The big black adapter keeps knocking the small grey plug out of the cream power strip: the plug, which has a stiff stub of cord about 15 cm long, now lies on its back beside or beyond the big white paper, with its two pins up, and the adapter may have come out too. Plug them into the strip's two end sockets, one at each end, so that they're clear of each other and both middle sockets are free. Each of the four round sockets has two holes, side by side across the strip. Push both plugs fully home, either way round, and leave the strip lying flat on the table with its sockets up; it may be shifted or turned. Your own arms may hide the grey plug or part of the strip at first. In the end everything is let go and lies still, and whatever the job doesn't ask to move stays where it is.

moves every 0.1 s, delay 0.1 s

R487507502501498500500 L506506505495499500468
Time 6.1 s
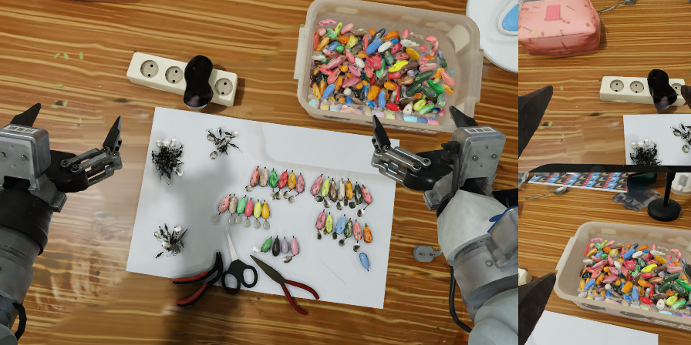C584 R556626284490555583599500511102e588575135 L449625284512555583599502485102e420576135

R473513504502496501500 L512512511491498500468
R464519504501495501500 L517510516490499499476
R475513502501496501500 L512507512493499500493e495510526
R475512503501496501500 L511507512494499500500e480505532
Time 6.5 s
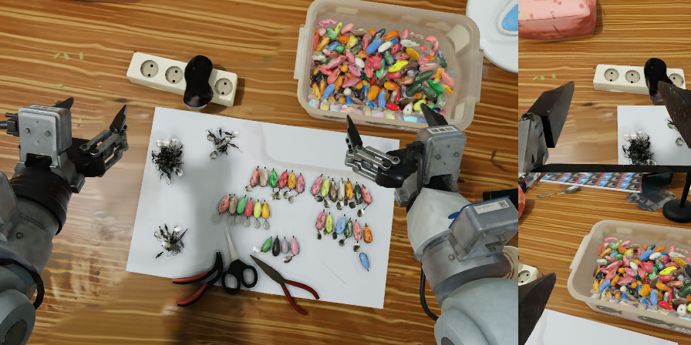C584 R546631286485553584599501517102e586577138 L453629288509565575599500488070e419580145

R471515504501495500500 L514513511490499501500
R463518504502495501500 L516513515489499501500
R475513503501496501500 L511507512494501502500
R475514502500496501500e498505512 L512508511493501501500e476492545
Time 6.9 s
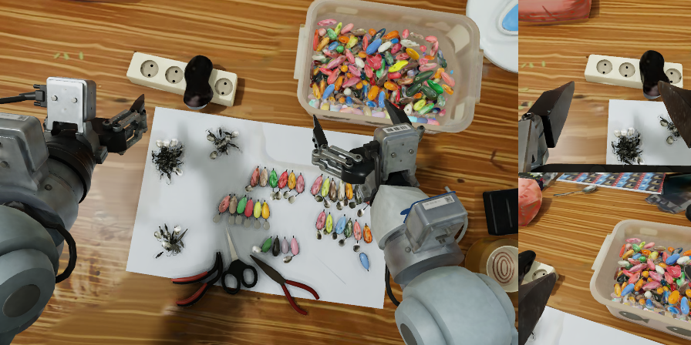C584 R535637287480551584597501523102e584580142 L458634292507574567599500490070e407579164

R472514505502496500500 L514514510490499500500e477490555
R465518504502495500500 L512510518491499502500
R475514502501496501500 L510508512493500501500
R476513503501496501500 L510509512493500501500e496492541
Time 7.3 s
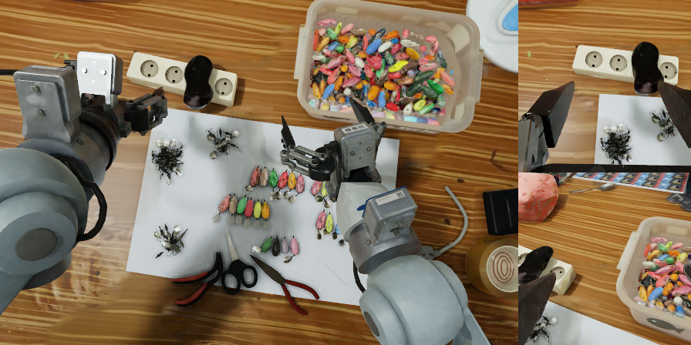C584 R525641289476549584596501527102e582583146 L463639295506582557600498492070e403577181

R472515504501496500500 L511512512490499501500e497490548
R464518504501495501500e494508521 L512512516490499502500
R474513503501496501500e500504518 L508508513494499501500
R477514503501496500500 L509510511493499501500e505491535
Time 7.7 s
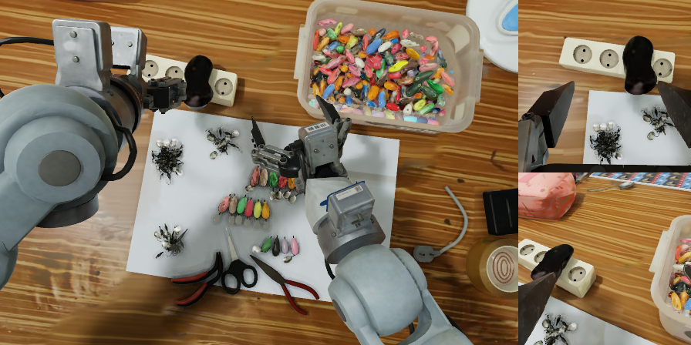C584 R514646291470547583594501533102e579585152 L468643299504588547600498494070e404574197

R472515504502495500500 L511513511490498501500e506486544
R465518504502494500500 L512511518490499501500
R475513502501496500500 L507508513493499501500
R477514502501497500500e497503520 L505512511492498501500e511488532
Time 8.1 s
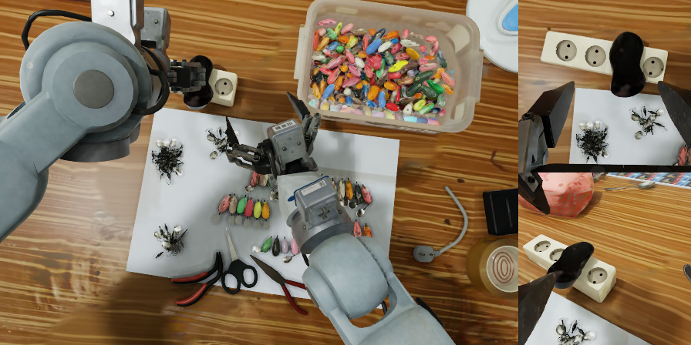C584 R503653293465545582592500539102e576587160 L474648304503594534600498496070e410570213

R472517504502496501500e496504526 L510517510490498501500e513483539
R468520504502494500500 L509515515491498502500
R477516502501496500500 L504511512493499502500
R485516501500497500500 L501515506494499501500e509485524
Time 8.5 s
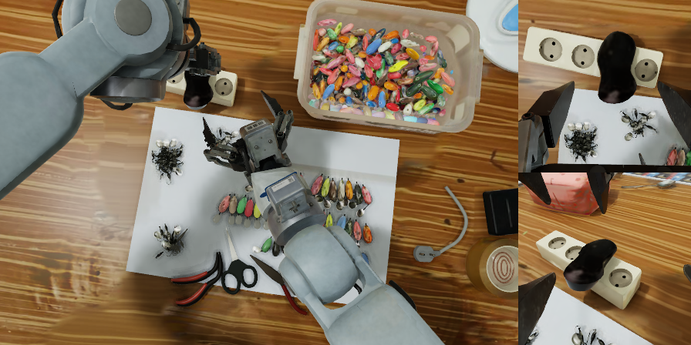C584 R493658295460542582590500544102e573589167 L479653307502598522600499498070e416566225

R492518501500497500500e499501517 L499517505495499501500e508486521
R494518501e502500519 L499516503495499501500
R496516501501498499500 L500513503496499501500
R496513500 L500511502497499501500e506489514
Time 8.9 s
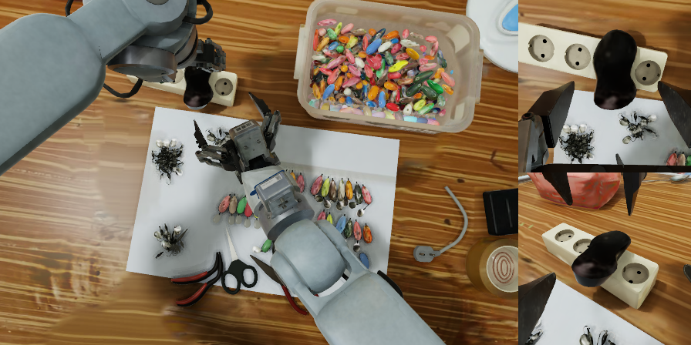C584 R490664296458541581589500546102e572589173 L479659308501599515600499500070e420562232

R496511500500498500500 L500509501497500500500e502485515
R494507500e501499511 L497506503
R497507501e503499513 L498506503498500501500
R497507500501498499500 L501507500e506489512
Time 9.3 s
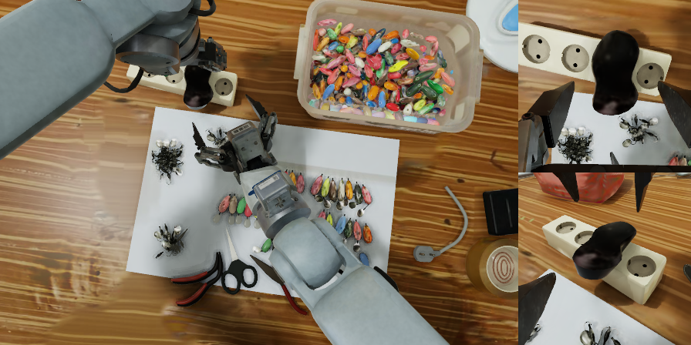C584 R488668296456541580588501548102e572589176 L480662309500599512600500500070e422558236

R498508500 L501507501498499500500e504486514
R499506500 L496504502
R498502500 L497502502
R497499500e502499505
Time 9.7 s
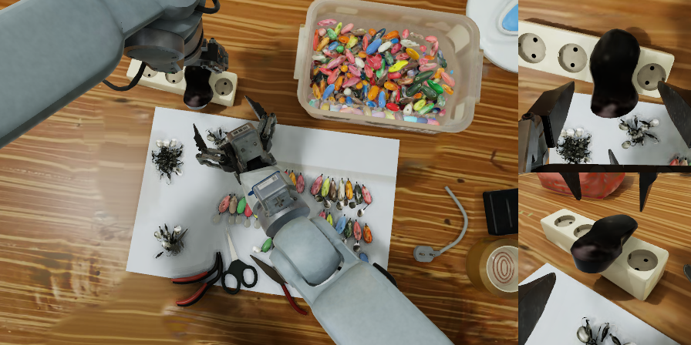C584 R489670296456541580587499548102e572589178 L480664309500599510600500500070e423555239

R498499500e502499505
hold
hold
hold
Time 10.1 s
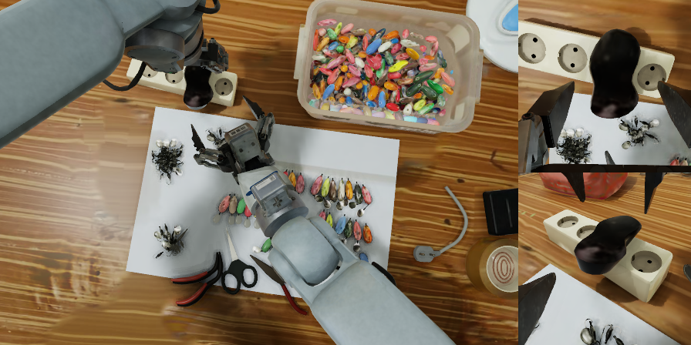C584 R488670296456541580587499549102e572589179 L480664309500599510600500500070e424555239

hold
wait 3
L500509501
L500516501
L498518500
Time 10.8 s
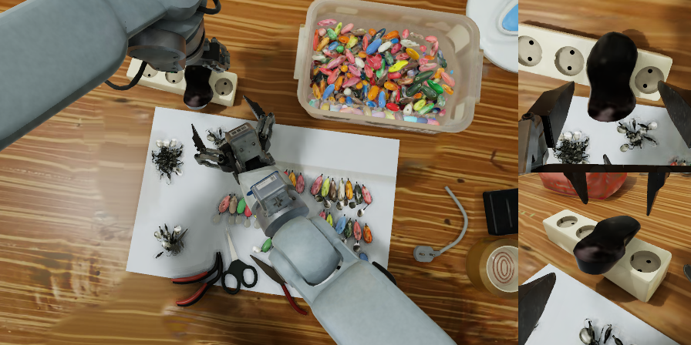C584 R488670296456541580587499549102e572589179 L481667310501599511600499500070e425555240

L497512498e504491508
L497509499e503488510
L495508502
L496509501
